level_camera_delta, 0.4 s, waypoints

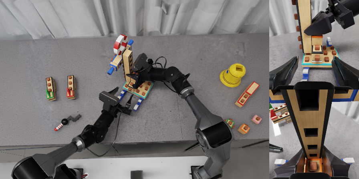R -32 753 439, -75 52 41, 48 1 88, 31. L -62 788 352, 46 25 85, 88 0 -48, 69. Camera 888, -2 91 42, 100 2 0

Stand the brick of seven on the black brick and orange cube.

R500500500500500500469 L418513482498474501501
